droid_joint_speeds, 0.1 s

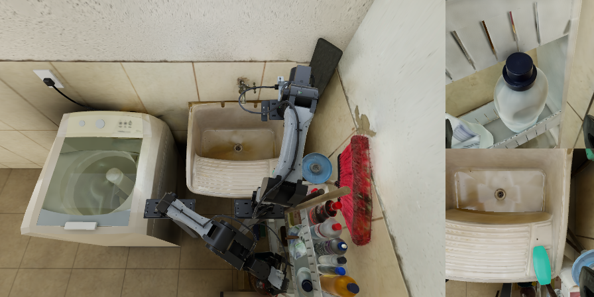R joints -13 78 98 -84 -6 -12, 276 -233 487, 44 1 -90, 1 -100 -1, 98. L joints -122 155 67 67 -14 5, -256 -300 93, -28 -90 -34, -92 35 -17, 97. Camera -199 -30 1139, 46 0 -89, 0 -100 1

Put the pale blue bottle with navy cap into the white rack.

[0.00, 0.00, 0.00, 0.00, 0.00, 0.00, 0.00, 0.00, 0.00, 0.00, 0.00, 0.00, 0.02, 0.00]
